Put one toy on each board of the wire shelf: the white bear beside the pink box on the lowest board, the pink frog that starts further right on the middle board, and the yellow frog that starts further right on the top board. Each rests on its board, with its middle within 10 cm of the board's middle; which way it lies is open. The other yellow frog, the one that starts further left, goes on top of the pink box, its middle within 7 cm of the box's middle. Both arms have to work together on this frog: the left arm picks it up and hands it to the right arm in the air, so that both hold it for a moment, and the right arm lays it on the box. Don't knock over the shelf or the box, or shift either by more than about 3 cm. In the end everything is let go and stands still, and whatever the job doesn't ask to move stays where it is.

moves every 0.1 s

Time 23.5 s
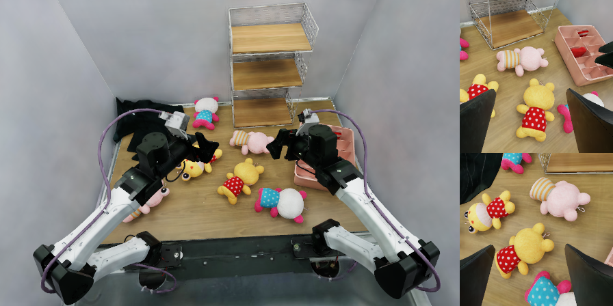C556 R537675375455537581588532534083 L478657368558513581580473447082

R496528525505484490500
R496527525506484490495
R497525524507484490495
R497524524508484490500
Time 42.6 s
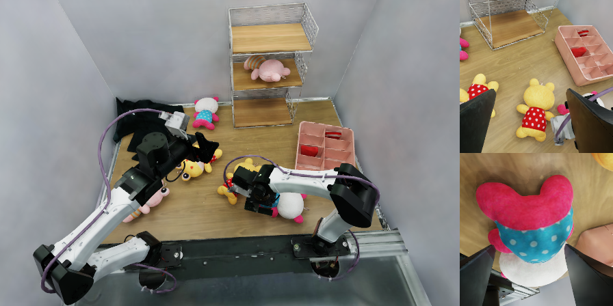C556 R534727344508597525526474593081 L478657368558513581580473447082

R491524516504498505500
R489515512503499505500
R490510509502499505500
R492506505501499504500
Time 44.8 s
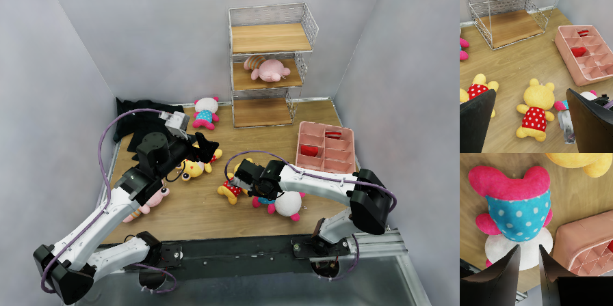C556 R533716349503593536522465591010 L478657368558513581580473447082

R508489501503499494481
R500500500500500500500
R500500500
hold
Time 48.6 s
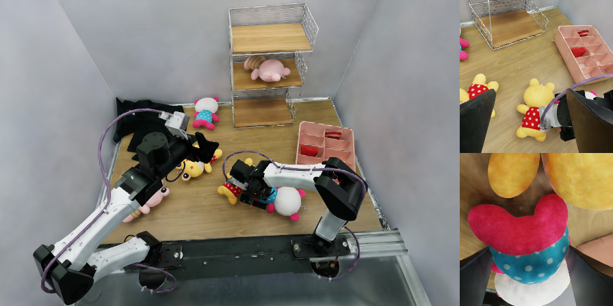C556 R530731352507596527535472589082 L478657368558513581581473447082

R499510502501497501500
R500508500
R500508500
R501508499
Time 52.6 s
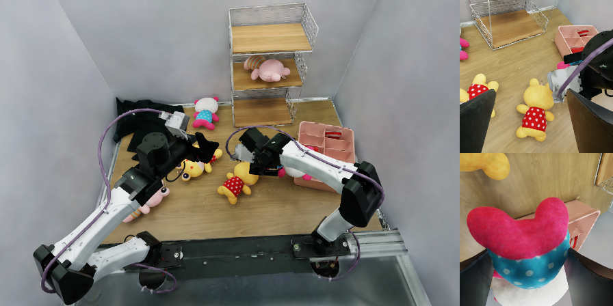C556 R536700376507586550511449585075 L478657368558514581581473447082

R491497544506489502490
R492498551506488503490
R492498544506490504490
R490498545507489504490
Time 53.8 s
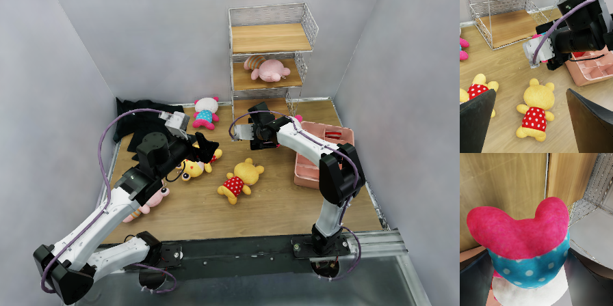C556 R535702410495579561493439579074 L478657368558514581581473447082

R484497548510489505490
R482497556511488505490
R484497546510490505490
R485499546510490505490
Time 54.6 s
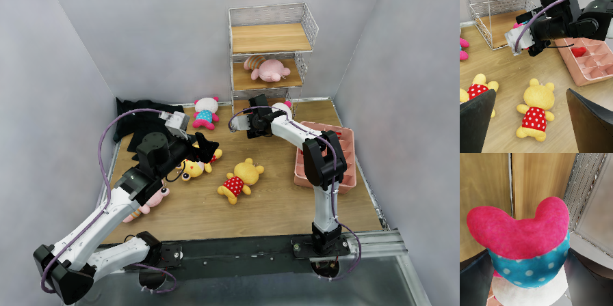C556 R529708432485573567484432571074 L478657368558514581581473447082

R482502545511489506490
R480502553513488506490
R483500545511490506490
R485504542511489505490
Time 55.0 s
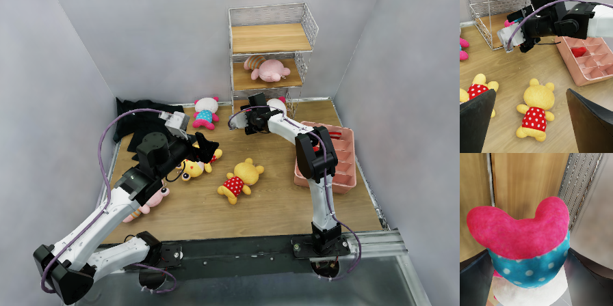C556 R526712443479570569480428567074 L478657368558514581581473447082

R486505542512489505490
R485504546513489506490
R488503538512490505490
R489503532511491505490
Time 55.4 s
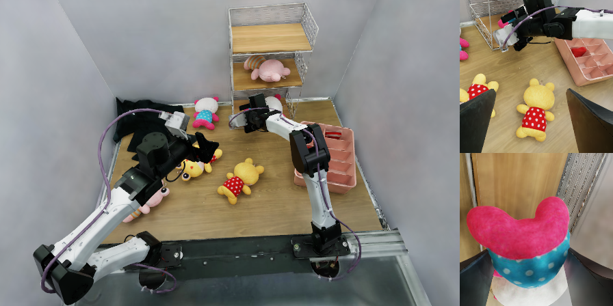C556 R524719452475567570477425563074 L478657368558514581581473447082

R489499527510492505490
R488496528511492505490
R490497526510493505490
R492497521509494505490
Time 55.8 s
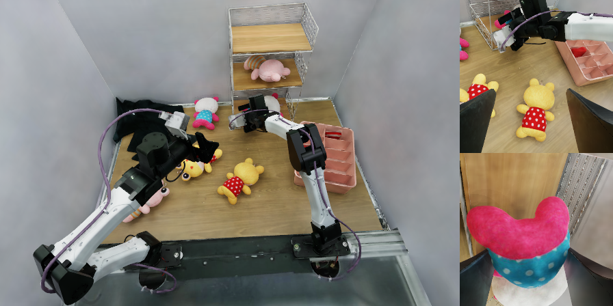C556 R522722457472564572476423559074 L478657368558514581581473447082

R493496518508494505490
R493495517508495505490
R494496516507495505490
R494499516507495504490
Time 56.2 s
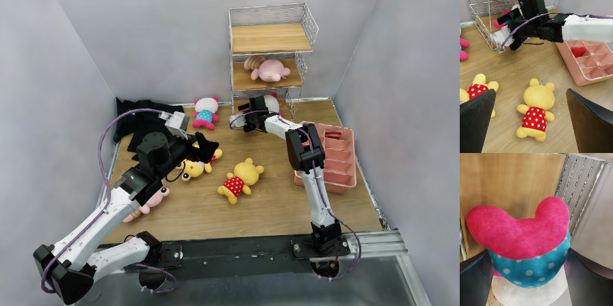C556 R522723459470562573476421557074 L478657368558514581581473447082

R495501514506495504490
R495501512505496504490
R495501510504496504490
R495500509504496504490
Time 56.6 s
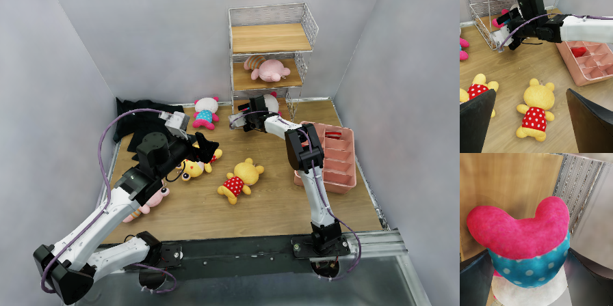C556 R522723460470561574476420555074 L478657368558514581581473447082

R496500508504496504490
R495500508504496504490
R496500507503496504514
R496500506503497503509
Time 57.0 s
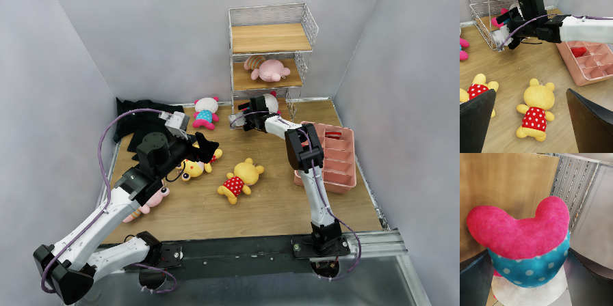C556 R521723462468558574476419554077 L478657368558514581581473447082

R496500504502497502508
R497499502
R497498500
R498498499
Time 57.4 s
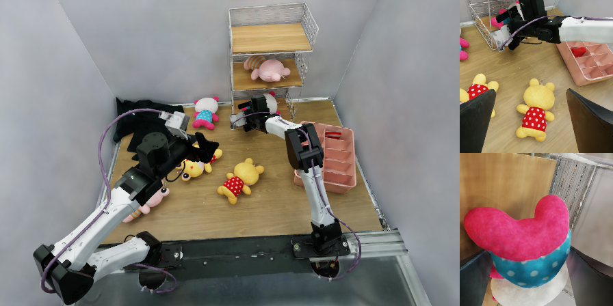C556 R521723463465557574477418552081 L477657368558514581581473447082

hold
hold
hold
hold
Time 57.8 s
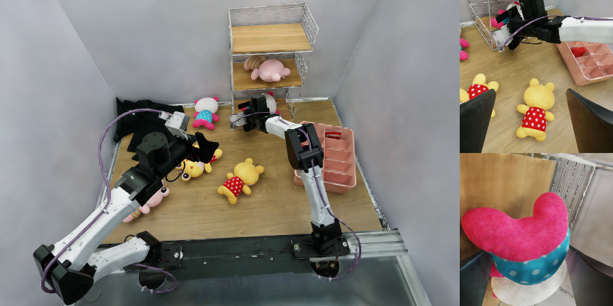C556 R521723463465557574477418552081 L477657368558514581581473447082

hold
hold
hold
hold
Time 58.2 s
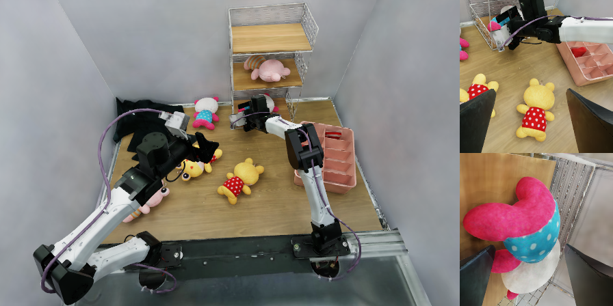C556 R521723463465557574477418552081 L477657368558514581581473447082

hold
hold
hold
R505491488 L494510504499504505500
R510482477 L489519509498508510500
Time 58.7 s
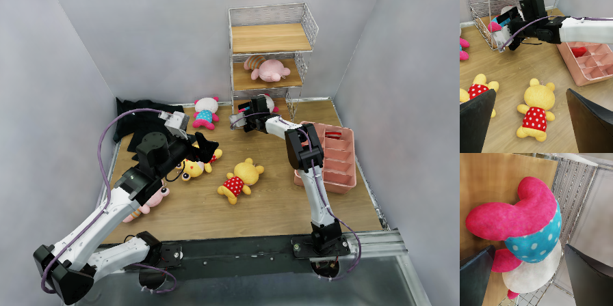C556 R521725461465558573476419553081 L476657369557514581581474447082

R511478476 L488521509498508511500
R510462475500499502500 L490528506497512514500
R508460471497498503500 L492528502497516515500
R509470467494497504500 L491527501497516514500
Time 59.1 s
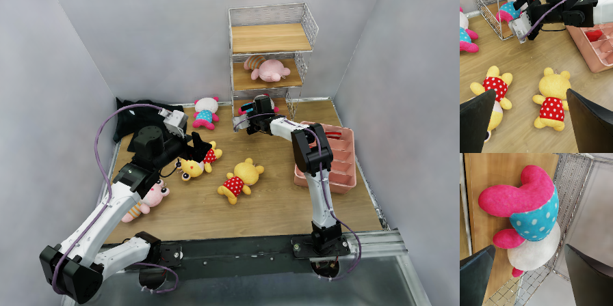C556 R524717453464559572476419554081 L470665374559524577580482444082

R508480461488494506500 L486531504496517515500
R505489459483493508500 L485531502496519516500
R503498464483493507500 L489523500498518513500
R501502461480493508500 L488524500498519513493
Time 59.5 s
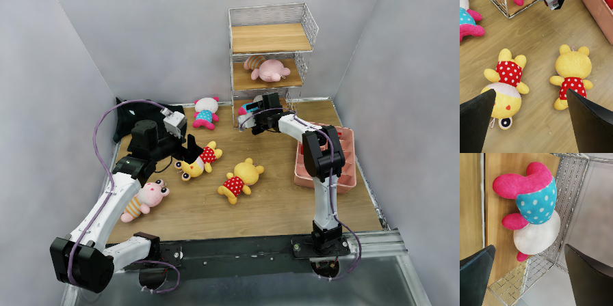C556 R527711445458564564476424560081 L464675377562537569576489436081

R499503456478492509500 L488526499498521513493
R498504458479493509500 L488522500498518511495
R499501454478493509491 L485527501497519511493
R498500451477493510491 L486530499497520511493
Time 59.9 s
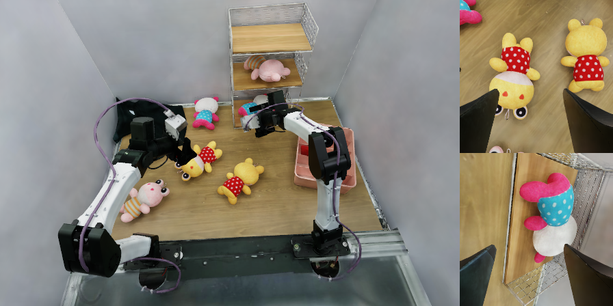C556 R528711435451571551477433571077 L458684379565548559569495428072

R498501454479494509493 L488524499498519510495
R498501453479494509493 L485527500497519510492
R497501451478494510494 L484528500497520510493
R497502453479494509495 L484525501497519508495
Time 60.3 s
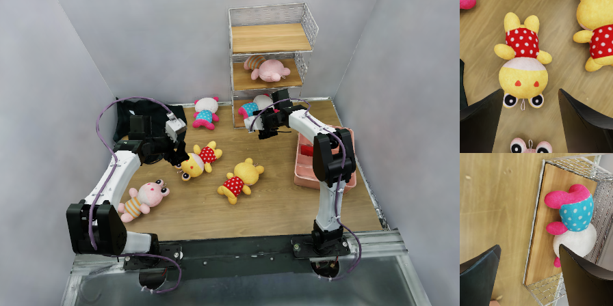C556 R529711426444575536477444579068 L451693382566558548559500419063

R498503451478493510494 L482529501497519508492
R497502450477493510494 L482529499497520508492
R497502451478492510500 L483526499497519507495
R496501450478492510500 L481527499496520507500
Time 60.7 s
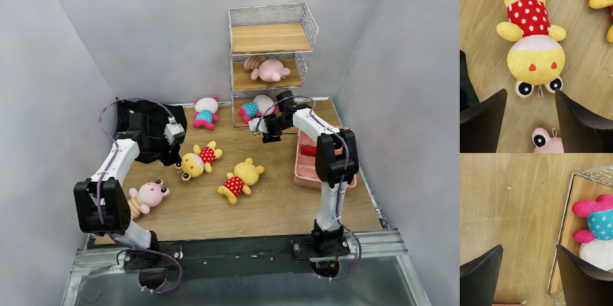C556 R530713415439576520476458587063 L443704386565567537547503412055

R495498450479491511500 L480529498496521506500
R494496453481491511500 L482526497496519505500
R493496451479491512500 L480528495495520505500
R492496448478491513500 L480528493494520506500
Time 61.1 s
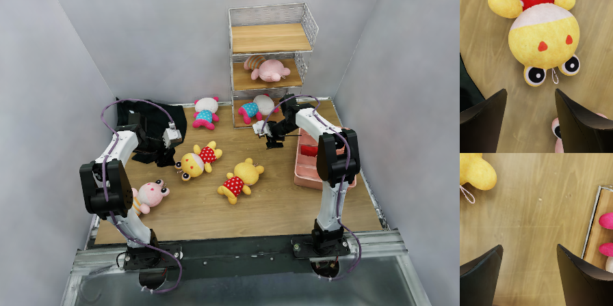C556 R531715405433574504473470592063 L436713388564573524532503405055

R492496454480492512500 L483521493495517505500
R491498453479492512500 L489514490495512503500
R491500454479492512500 L496504486495508501500
R490502454478493512500 L501498488496505499500
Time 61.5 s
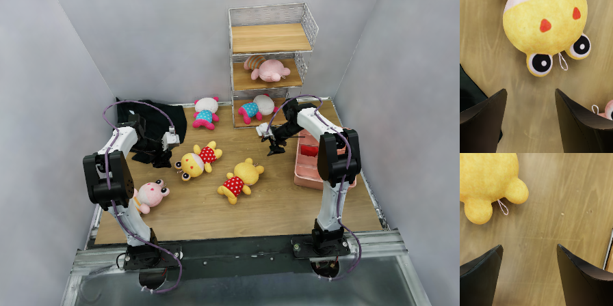C556 R530714396428569491468480593063 L432718389562576517522504402055

R492503462481495510500 L502497490496503498500
R492505465482496509500 L502498489495501498500
R493505467482496508500 L502498489495501498500
R493506467482496508500 L502499491495500498500
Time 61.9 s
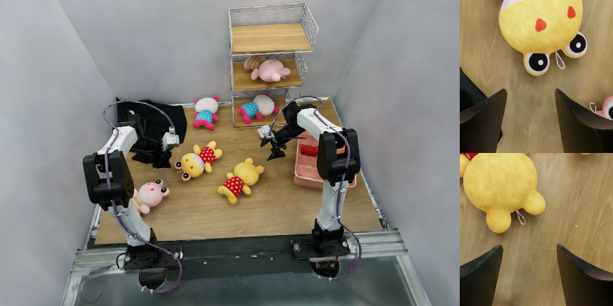C556 R529714391426564482465485592063 L432718387563577515520503402055

R494507469482497507500 L501499493497500498500
R494505471483498507500 L501499496498500498500
R494503472484498507500 L501500498
R495503472484498507500 L502500499
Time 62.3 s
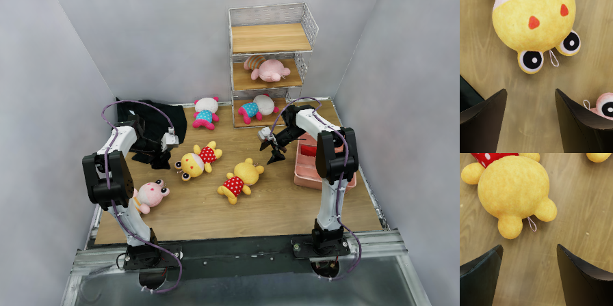C556 R528715387425561476462489592063 L432718386563577513520500402055

R495504472484499506500 L503499500
R496504475485499505500 L503499501
R496502478486500505500 L503499501
R496500482487500504500 L502499501
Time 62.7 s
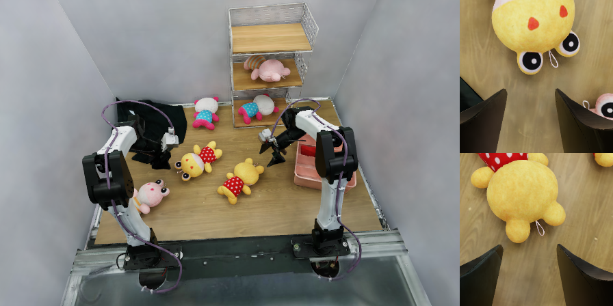C556 R528716384424559473461492592063 L432718386564576513520500402055

R496500483488501504500
R497500484488501504500
R496500485489501504500
R497500486490501503500
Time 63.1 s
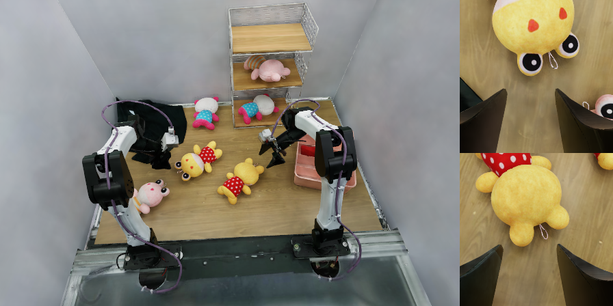C556 R528716383423556470461496592063 L433717386564576513520500402055

R498500488492501502500
R500499491495500501500
R500499495497500500500
R501499498
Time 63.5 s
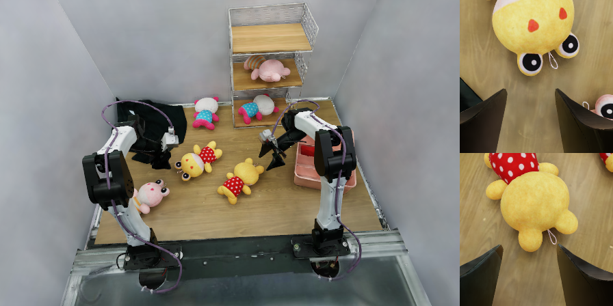C556 R527716380422553467462501592063 L433717386564576513520500402055

hold
hold
R501501502
R501501502
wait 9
R499514502 L507513502
R498528501 L514527505
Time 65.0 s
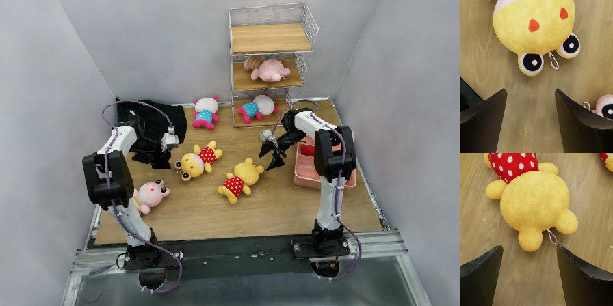C556 R527717381422553468462500592063 L433718386564576513520501402055

R498527500 L513526504
R493530496 L518530504
R487527497 L520528506
R483523494 L521526506
